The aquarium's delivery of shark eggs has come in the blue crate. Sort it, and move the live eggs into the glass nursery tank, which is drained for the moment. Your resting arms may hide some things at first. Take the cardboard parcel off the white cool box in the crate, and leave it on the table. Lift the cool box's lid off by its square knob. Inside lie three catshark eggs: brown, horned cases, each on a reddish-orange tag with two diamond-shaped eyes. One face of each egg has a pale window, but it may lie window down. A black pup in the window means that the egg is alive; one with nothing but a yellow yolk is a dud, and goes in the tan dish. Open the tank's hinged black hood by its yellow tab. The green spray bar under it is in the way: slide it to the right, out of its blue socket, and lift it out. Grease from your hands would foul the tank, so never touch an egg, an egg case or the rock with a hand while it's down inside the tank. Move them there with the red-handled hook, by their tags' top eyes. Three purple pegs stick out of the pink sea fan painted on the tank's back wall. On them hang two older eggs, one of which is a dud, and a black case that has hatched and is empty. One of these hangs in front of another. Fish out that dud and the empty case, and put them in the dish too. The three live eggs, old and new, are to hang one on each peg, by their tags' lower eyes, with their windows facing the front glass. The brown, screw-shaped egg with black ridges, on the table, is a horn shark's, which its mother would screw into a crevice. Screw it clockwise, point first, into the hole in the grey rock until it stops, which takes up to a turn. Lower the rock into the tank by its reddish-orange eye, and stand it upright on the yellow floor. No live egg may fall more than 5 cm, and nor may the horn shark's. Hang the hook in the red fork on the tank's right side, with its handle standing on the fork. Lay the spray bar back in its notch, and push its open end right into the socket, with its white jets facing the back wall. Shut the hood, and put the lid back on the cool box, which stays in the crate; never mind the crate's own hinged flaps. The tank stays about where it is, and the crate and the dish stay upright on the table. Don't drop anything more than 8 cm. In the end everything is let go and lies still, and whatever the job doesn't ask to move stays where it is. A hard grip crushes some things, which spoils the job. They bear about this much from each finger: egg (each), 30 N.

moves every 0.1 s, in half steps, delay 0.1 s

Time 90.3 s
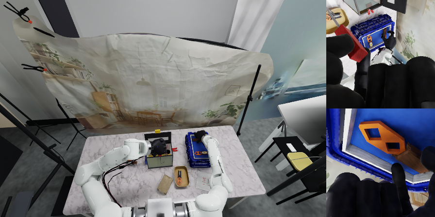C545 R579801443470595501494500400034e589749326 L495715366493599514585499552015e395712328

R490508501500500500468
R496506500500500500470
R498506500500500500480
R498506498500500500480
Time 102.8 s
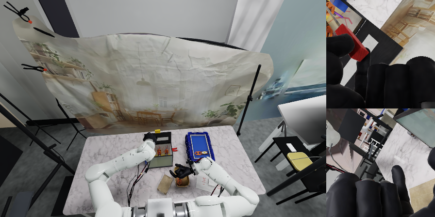C545 R519781367433533566569498572045e614736302 L473753403482598501500499600015e403724331

L502508522
L503514514
L504522502
L502526494
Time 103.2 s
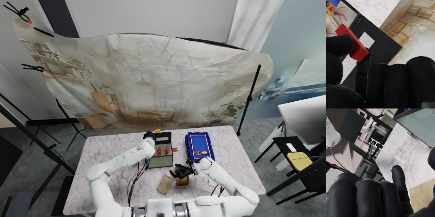C545 R519781367433533566569498572045e614736302 L473755407482598501500499600015e404725332

L504522480
L502516472
L507508462
L514504457
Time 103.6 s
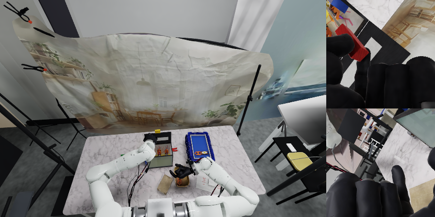C545 R519781367433533566569498572045e614736302 L473758403482598501500499600015e404726331

L544500474
L569500492
L576498500
L566498501
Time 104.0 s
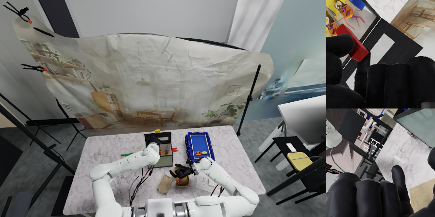C545 R519781367433533566569498572045e614736302 L482759399482598501500499600015e408727333

L546498502e536484523
L536498501e527482518
L518496501
L510498499
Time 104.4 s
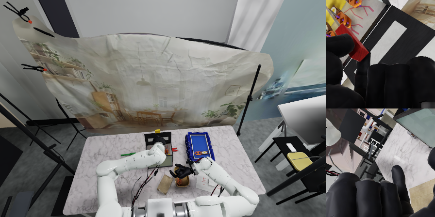C545 R519781367433533566569498572045e614736302 L490759400482598501500499600015e415725338

hold
hold
hold
hold
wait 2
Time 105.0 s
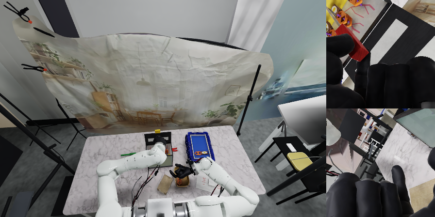C545 R519781367433533566569498572045e614736302 L491759400482598501500499600015e416725338

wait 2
L497500516
L495500532
L495492534
L498486528
R500498500484504503500 L500480522
